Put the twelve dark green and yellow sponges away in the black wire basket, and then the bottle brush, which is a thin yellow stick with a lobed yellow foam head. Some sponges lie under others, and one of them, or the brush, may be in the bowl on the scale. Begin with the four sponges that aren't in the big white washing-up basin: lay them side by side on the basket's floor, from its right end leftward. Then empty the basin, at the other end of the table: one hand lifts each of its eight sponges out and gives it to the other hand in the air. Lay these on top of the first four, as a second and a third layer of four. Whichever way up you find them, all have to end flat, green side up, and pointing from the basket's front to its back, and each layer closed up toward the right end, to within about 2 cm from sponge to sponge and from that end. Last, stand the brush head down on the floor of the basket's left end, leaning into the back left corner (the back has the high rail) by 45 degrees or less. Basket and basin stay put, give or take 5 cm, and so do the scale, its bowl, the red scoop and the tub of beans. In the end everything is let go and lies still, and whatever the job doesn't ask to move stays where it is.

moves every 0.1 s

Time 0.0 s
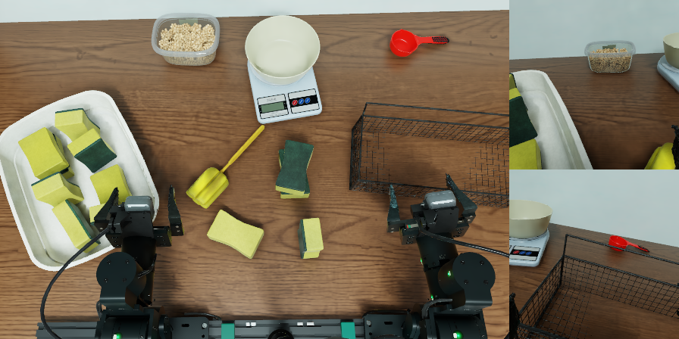C570 R565678312491509599597479511093 L442681310494516599600509504092

R496501501497501501500
R492503503494502501500
R483505507485505503500
R479500510479510504500
R475493514474516505500
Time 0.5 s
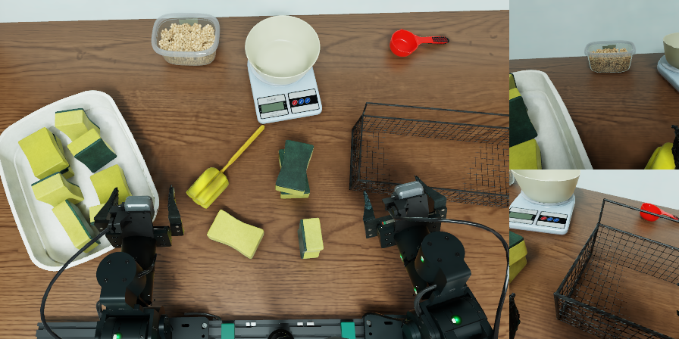C570 R553686312485535592596482523093 L442681310494516599600509504092

R476491517472522506500
R472491521471526507500
R466489524472526510500
R458488526473525512500
R452490526473524514500
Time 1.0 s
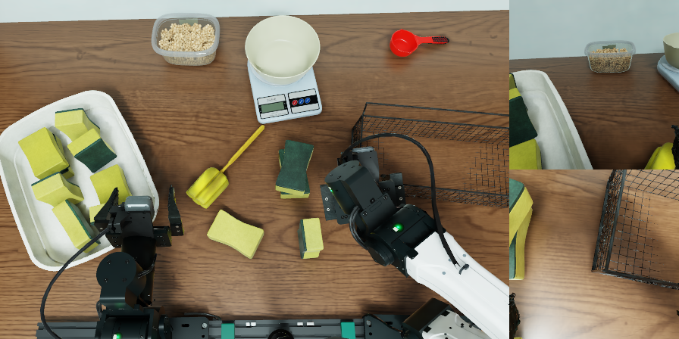C570 R539692316507581559599485508093 L442681310494516599600509504092

R444494526471521515500
R439499524469519516500
R437502521468518517500
R438503520468517516500
R449501516475514514500
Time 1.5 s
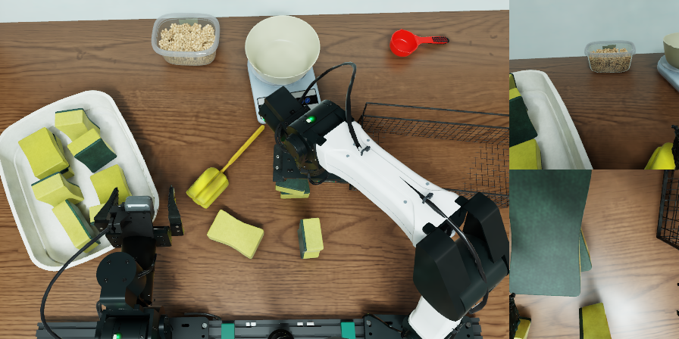C570 R518695323509599511599492492093 L442681310494516599600509504092

R461500514483511513500
R477496508491508510500
R486494507497505507500
R493493506500504505500
R496494506501503503500
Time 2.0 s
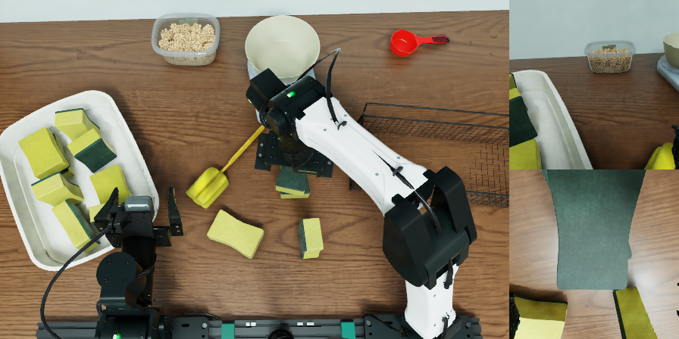C570 R511696324502600498599497485093 L442681310494516599600509504092

R497495507501502502500
R497495507
R498496506
R499498503
hold
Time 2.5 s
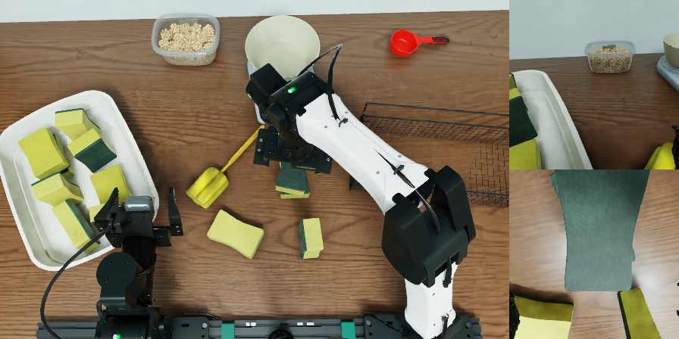C570 R511695326501600499599499484093 L442681310494516599600509504092

hold
hold
R500510498500503500500
R500519495500505500500
R502535492499506500500
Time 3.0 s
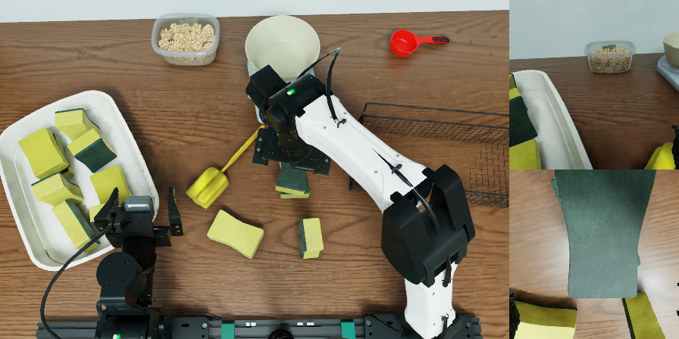C570 R510698326500600500598500481093 L442681310494516599600509504092

R503546489498505499500
R503541489498503499500
R503535489498502498500
R503524491498501498495
R502516491498500498495
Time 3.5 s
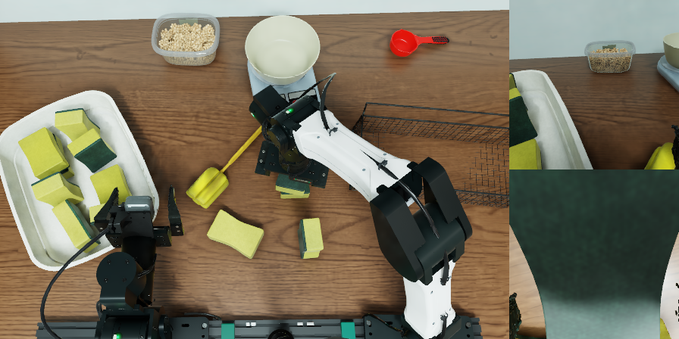C570 R511710325500600500597500476091 L442681310494516599600509504092

R502510492498499499494
R501508493499499499494
R501508493499499499494
R501508493499499499494
R501508493498499499494
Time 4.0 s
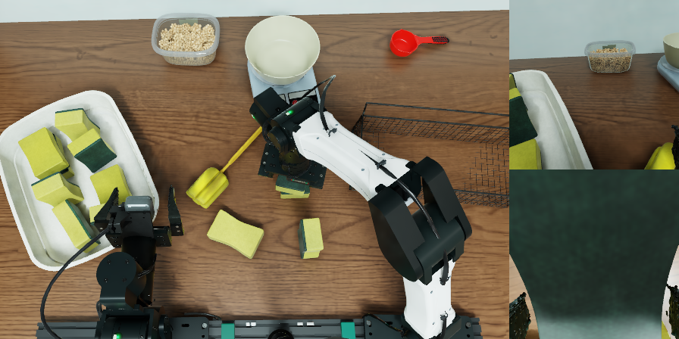C570 R511711325501600499597499476079 L442681310494516599600509504092

R501505494499499499494
R500503497500499500494
R500502498500499500494
R499499499500499500494
R499498500500499500494
